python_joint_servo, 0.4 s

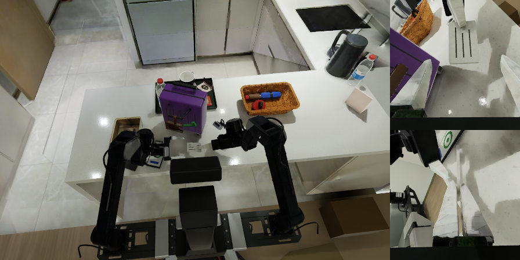R joints 19 135 -52 -39 54 18, 366 -48 74, 12 91 -40, 47 -41 -78, 3. L joints -18 146 -53 -65 -67 65, 375 50 69, 4 -98 -18, -81 7 -58, 85. Camera -155 9 1018, 55 -3 -83, -9 -100 -2
right.servo_j([0.329, 2.354, -0.900, -0.687, 0.938, 0.306])
right.gripper.move(0.003)
left.servo_j([-0.316, 2.544, -0.928, -1.126, -1.165, 1.143])
left.gripper.move(0.085)

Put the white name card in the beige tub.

right.servo_j([0.325, 2.377, -0.944, -0.657, 0.951, 0.320])
right.gripper.move(0.000)
left.servo_j([-0.330, 2.552, -0.985, -1.033, -1.151, 1.111])
